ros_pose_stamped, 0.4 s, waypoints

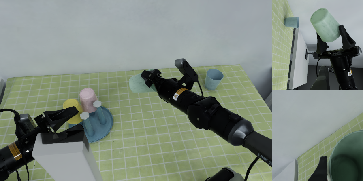R 298 -152 268, 83 41 -37, -4 -63 -78, 74. L 163 76 287, 59 -81 -4, 6 0 100, 69. Camera -130 -55 727, 65 -7 -76, -10 -100 0
right_pose: {position: {x: 0.2983, y: -0.1524, z: 0.2684}, orientation: {x: -0.798, y: 0.219, z: -0.420, w: 0.373}}
right_gripper: {position: 0.0743}
left_pose: {position: {x: 0.1631, y: 0.0760, z: 0.2868}, orientation: {x: 0.680, y: 0.237, z: 0.199, w: 0.664}}
left_gripper: {position: 0.0686}

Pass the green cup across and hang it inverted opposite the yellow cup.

right_pose: {position: {x: 0.2312, y: -0.0734, z: 0.2808}, orientation: {x: -0.721, y: 0.231, z: -0.301, w: 0.580}}
right_gripper: {position: 0.0616}
left_pose: {position: {x: 0.1631, y: 0.0760, z: 0.2891}, orientation: {x: 0.677, y: 0.234, z: 0.203, w: 0.668}}
left_gripper: {position: 0.0690}
